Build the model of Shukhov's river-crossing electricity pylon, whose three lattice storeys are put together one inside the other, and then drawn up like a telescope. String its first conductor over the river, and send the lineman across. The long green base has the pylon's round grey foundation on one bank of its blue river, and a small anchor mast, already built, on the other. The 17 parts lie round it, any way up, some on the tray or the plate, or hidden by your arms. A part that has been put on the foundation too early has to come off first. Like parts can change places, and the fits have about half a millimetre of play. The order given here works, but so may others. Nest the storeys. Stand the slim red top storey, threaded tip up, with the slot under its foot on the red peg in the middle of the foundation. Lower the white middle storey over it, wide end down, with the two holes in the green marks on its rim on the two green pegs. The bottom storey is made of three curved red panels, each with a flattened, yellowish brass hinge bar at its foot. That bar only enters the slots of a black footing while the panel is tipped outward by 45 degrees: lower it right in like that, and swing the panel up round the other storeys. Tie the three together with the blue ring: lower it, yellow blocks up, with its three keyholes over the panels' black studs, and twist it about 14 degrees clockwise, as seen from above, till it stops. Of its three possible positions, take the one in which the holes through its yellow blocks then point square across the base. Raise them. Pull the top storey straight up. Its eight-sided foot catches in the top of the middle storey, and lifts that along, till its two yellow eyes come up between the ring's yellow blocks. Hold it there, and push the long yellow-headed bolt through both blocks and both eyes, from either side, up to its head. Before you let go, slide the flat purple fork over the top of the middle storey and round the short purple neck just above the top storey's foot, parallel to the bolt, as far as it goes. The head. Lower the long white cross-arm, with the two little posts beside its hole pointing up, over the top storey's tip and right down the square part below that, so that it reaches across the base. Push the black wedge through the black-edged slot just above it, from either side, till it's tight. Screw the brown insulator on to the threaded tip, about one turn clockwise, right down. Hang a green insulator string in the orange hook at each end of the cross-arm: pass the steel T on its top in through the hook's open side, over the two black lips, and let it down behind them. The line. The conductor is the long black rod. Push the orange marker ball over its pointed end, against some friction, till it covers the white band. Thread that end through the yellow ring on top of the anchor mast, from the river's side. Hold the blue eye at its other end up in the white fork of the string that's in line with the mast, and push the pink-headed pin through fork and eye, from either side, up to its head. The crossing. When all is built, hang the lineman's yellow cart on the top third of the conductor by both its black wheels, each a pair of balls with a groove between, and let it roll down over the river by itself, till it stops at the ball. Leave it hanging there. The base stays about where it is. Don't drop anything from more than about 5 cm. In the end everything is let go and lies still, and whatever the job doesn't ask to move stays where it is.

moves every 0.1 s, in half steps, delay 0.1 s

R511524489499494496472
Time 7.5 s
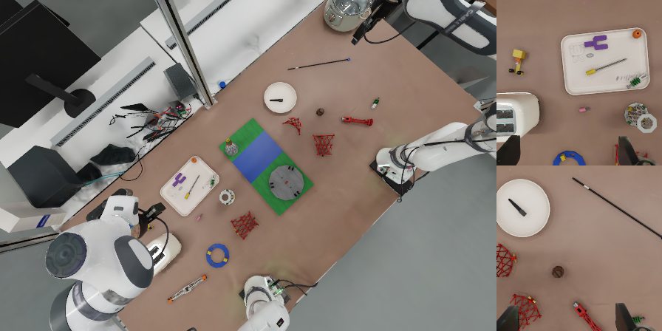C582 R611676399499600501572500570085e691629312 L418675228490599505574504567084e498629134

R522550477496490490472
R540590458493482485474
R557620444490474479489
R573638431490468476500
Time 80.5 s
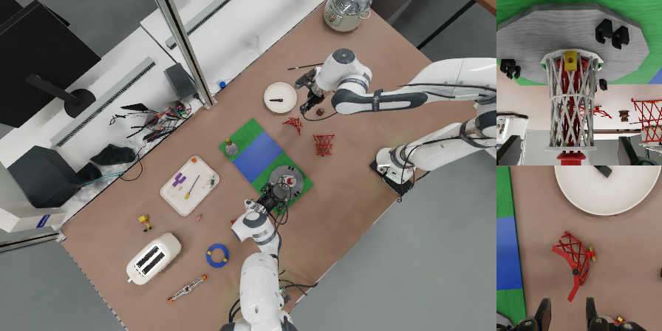C582 R573739351492599490577513563033e681631312 L546763257566549557434500575084e507635154

R504500499
R504500501 L501504504
R507500501 L500506506
R506500500 L500506506
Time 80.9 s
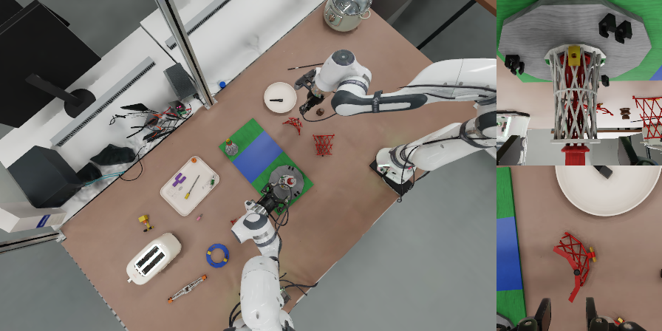C582 R573739351492599490577512563033e681631312 L546762256566549557435500576084e507634152

R506500500 L500506506
R506500500 L500506506
R506500500 L500506506
R506500500 L500506506
R506498500 L500506506
R504498501 L500506506
R503498503 L500506506
L500506506
L500504506
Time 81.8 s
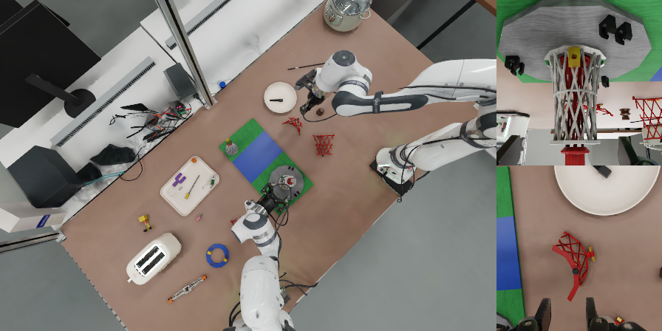C582 R573739350492599491577512563033e682631311 L546762256566549557435500576084e507634152

L499502504
hold
hold
hold
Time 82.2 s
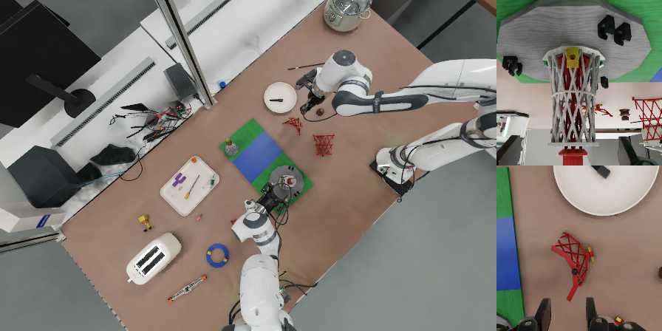C582 R573739351492599491577512563033e682631311 L547763257566549557435500576084e507634153

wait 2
R499524496
R497550494
R496578490
R493598490
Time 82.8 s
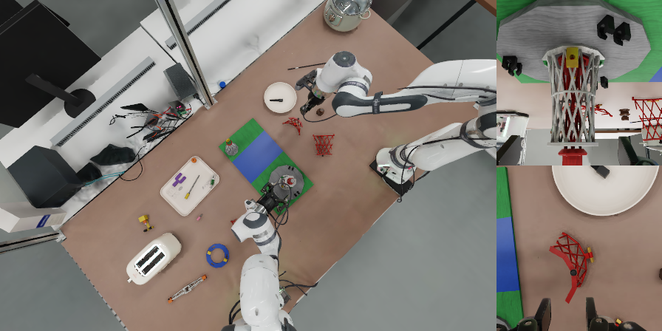C582 R574743351491599491577512563033e681631312 L546763257566549557434500576084e507634153

R487604487
R483598486
R481580488
R481566490
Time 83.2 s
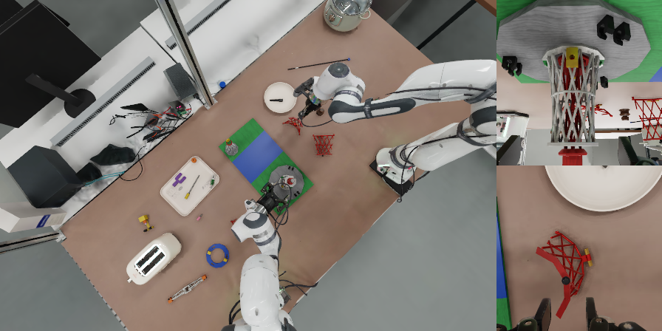C582 R574756349492599491577512563033e678633316 L546763257566549557435500576084e507634153

R483554492
R484546493
R484538493
R487534493
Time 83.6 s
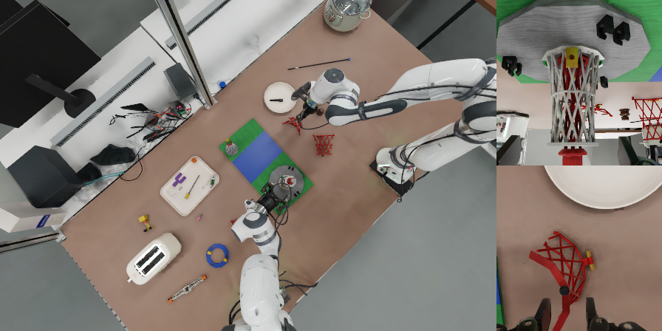C582 R574761349492599491577512563033e675635319 L546763257566549557435500576084e507634153

R487532493
R489532495
R489532495
R489534495
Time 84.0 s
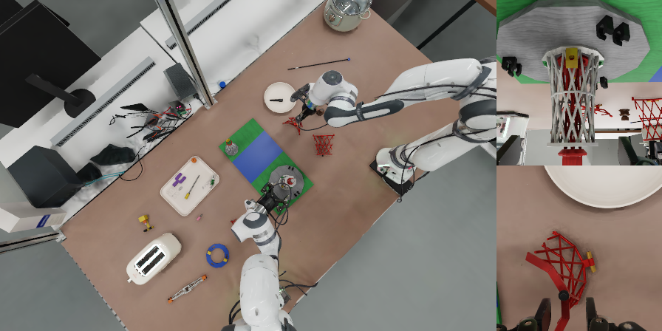C582 R573765349492599491577512563033e674636320 L546763257566549557435500576084e507634153

R489528495
R489524495
R489518495
R487514496
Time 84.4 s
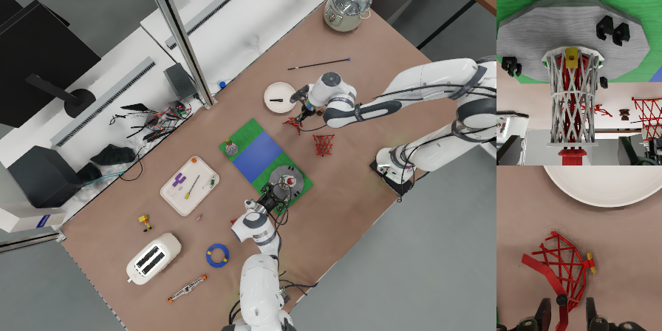C582 R573766349492599491577512563033e673637321 L546763257566549557435500576084e507634153

R487514496
R489514497
R489512497
R490508499
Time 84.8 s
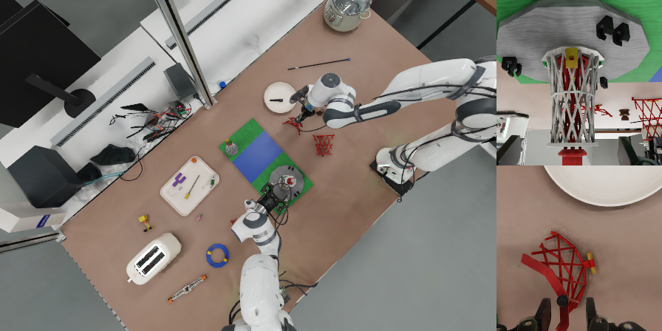C582 R573768348492599491577512563033e673637321 L546763257566549557435500576084e507634153

R490504502
R492498503
R494496503
R497496500
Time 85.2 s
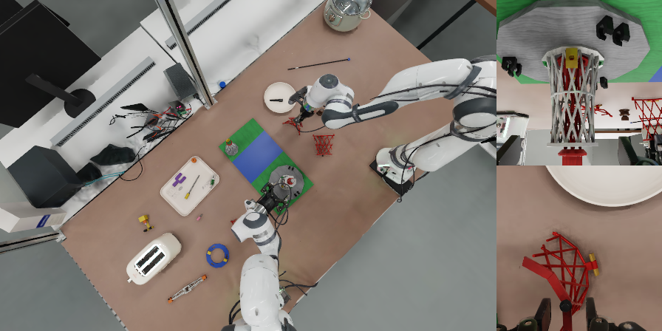C582 R572768348492599491577512563033e672638322 L546763257566549557435500576084e507634153

R501498499
hold
R504500499
R504500499
R504500499
hold
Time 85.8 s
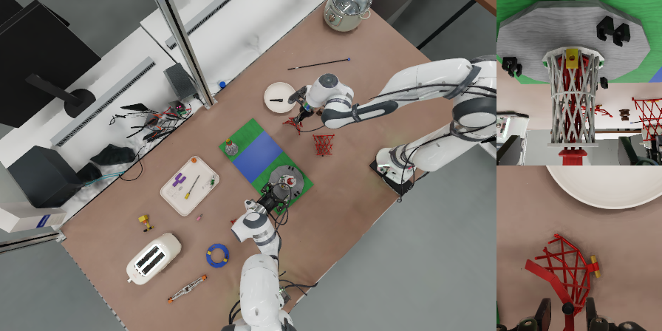C582 R571768348492599491577512563033e671638322 L546763257566549557435500576084e507634153

hold
hold
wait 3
R500498500499500499467
R500498500499500499467
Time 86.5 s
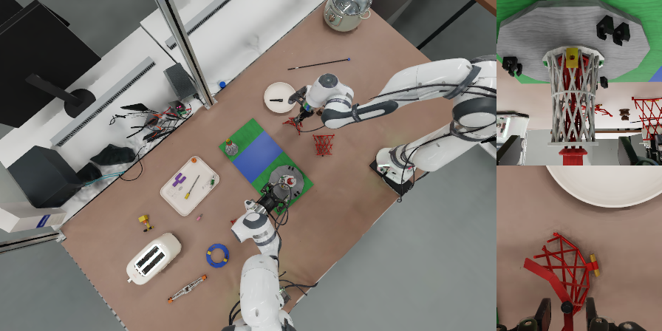C582 R572768348492599490577512563032e671638322 L546762257566549557435500576084e507634153

R500498500500500500469
R499500501500500500484
R500500500500500500492
R500500500500500500492
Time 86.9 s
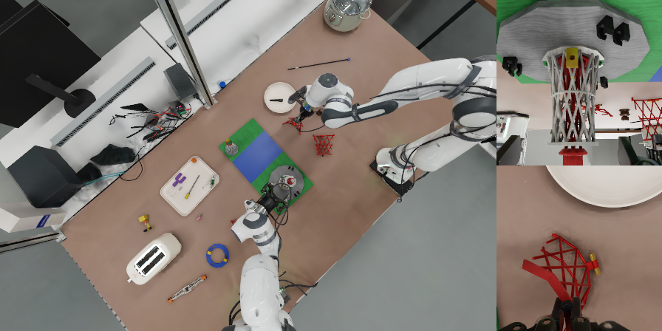C582 R572768348493599490577512563009e671638322 L546762257566549557435500576084e507634153

R500500500500500500492
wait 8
R500474500 L479490490500504506500
R500448500 L457478481502508510500
R500428480494498503492 L420458464503514520500
R499414458487494507492 L393440449506518525500
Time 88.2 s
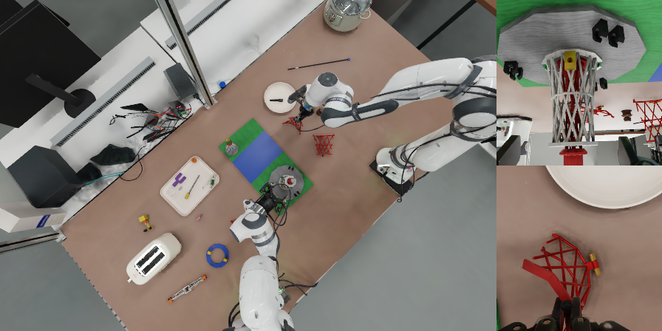C582 R571765349493599490577511563009e672637321 L542761255566552554439496579084e507633149

R500424411475488515492 L373424438508520530500
R504442378464482520492 L367416430509522531500
R506460350454478525492 L370412424509522531500
R515472336450478529492 L373414421509524531500
